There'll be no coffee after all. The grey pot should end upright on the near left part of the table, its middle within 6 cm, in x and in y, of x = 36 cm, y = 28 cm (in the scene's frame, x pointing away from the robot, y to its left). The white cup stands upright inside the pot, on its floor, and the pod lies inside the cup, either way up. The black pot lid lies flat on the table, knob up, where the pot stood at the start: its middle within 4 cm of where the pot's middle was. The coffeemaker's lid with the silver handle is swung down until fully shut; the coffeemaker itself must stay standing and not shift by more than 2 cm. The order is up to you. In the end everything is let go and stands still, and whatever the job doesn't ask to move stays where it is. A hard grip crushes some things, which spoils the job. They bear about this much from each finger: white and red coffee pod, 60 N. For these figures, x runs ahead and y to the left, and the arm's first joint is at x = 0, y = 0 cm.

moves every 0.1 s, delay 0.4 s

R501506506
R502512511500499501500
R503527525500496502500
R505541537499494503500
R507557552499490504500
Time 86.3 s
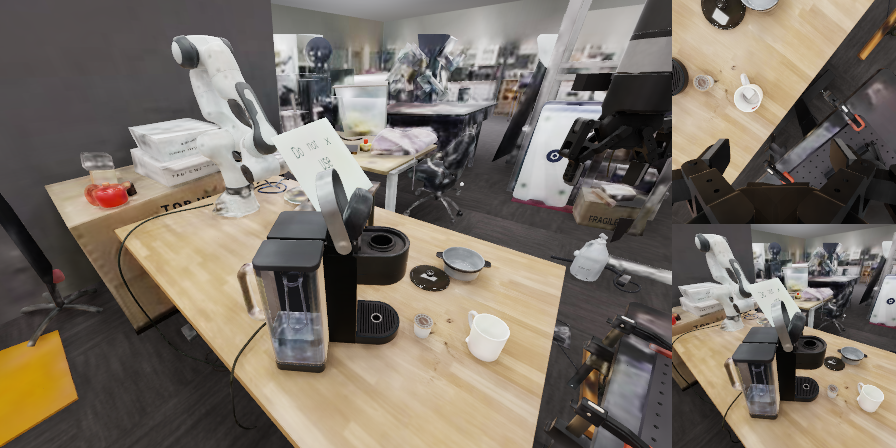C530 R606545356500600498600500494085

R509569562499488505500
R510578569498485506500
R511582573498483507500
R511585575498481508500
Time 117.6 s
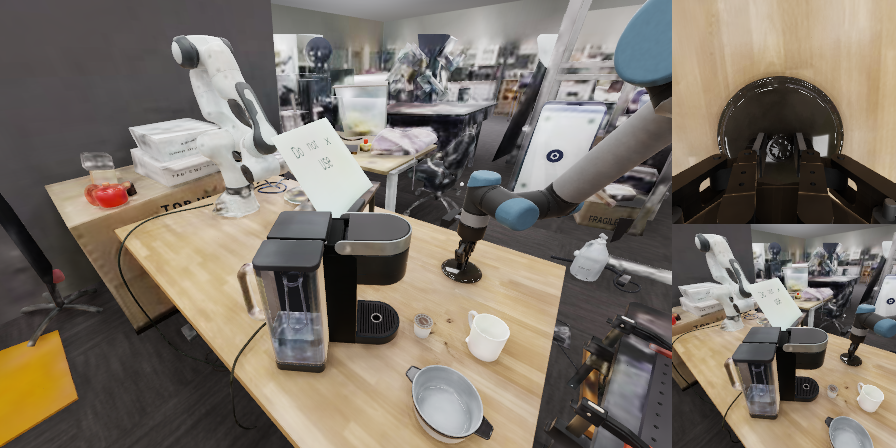C530 R597642423500600500570500572024

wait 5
R500498500500500500540
R500498500500500500540
R500499500500500500540
R500499500500500500540
R500500500500500500534
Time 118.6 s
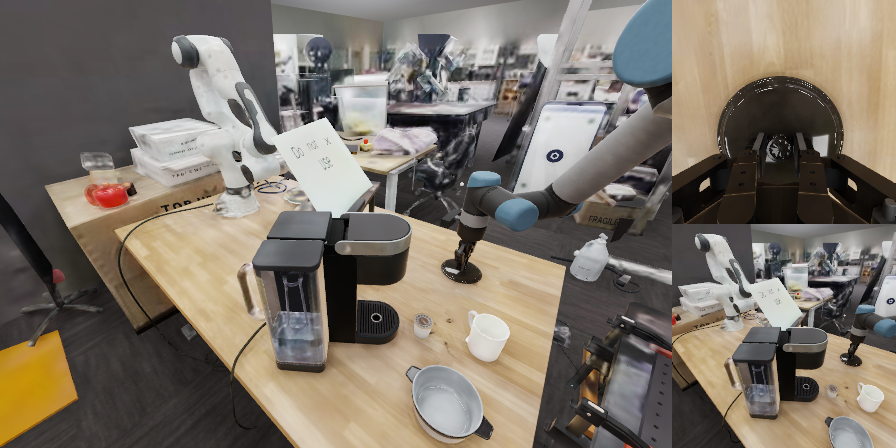C530 R597642423500600500570500572024

R500500500500500500519
hold
hold
hold
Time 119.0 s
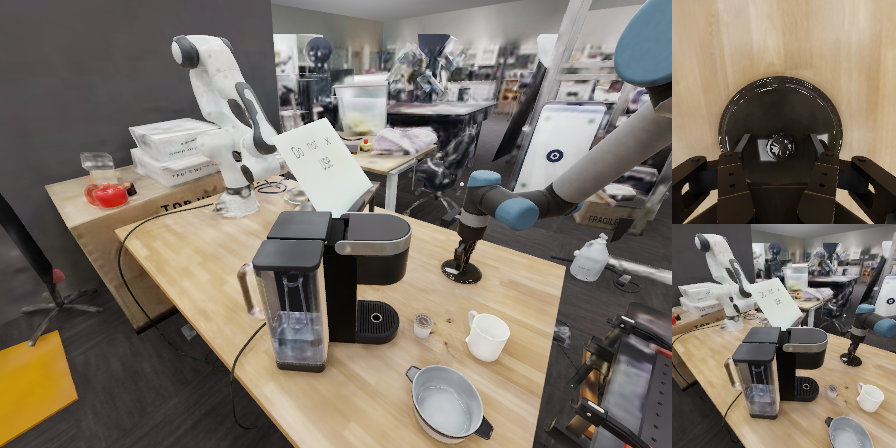C530 R597641423500600500570500572062

hold
R500491500
R499482500
R491469489
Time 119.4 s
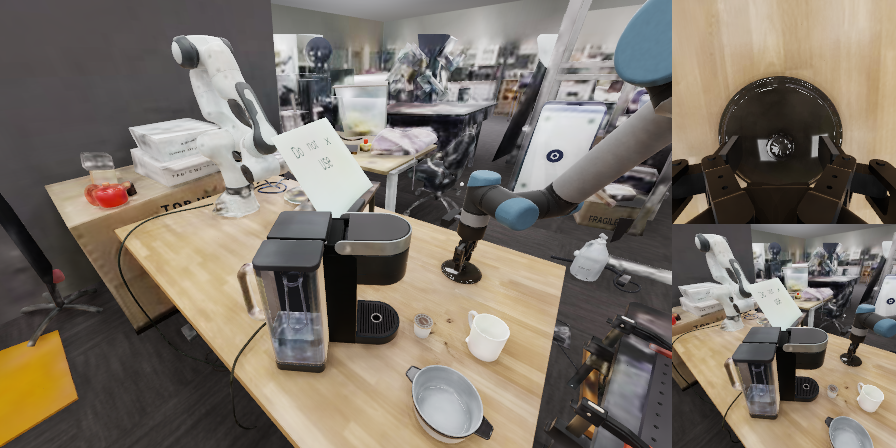C530 R597641423500600500570500572065

R482459478
R465458456
R450460437
R438467422
R431473412
R427479407
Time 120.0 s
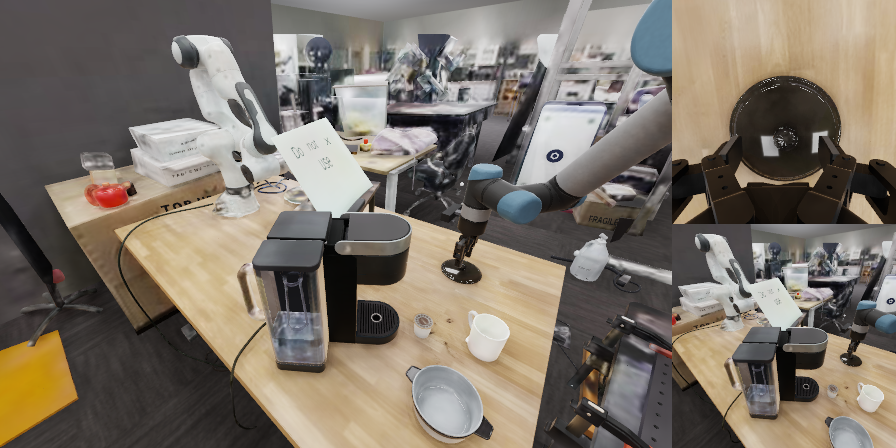C530 R594634420500600500570500572065

R426484404
R428488406
R430490409
R438493419
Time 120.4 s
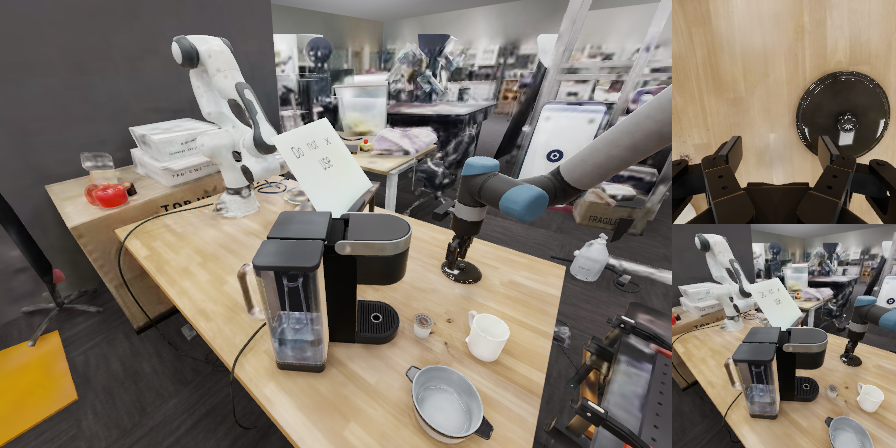C530 R579625402500600500570500572065

R445494428
R458496443
R467497455
R479498470
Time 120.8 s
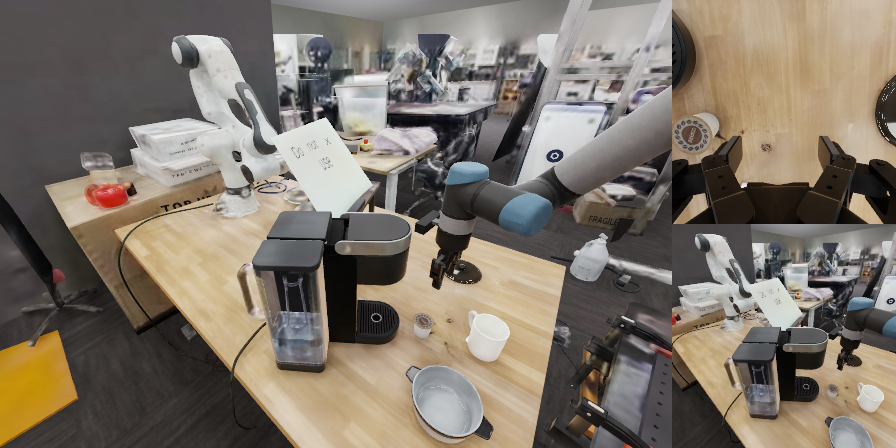C530 R561622381500600500570500572065

R488499481
R494500490
R497500495
R498500497
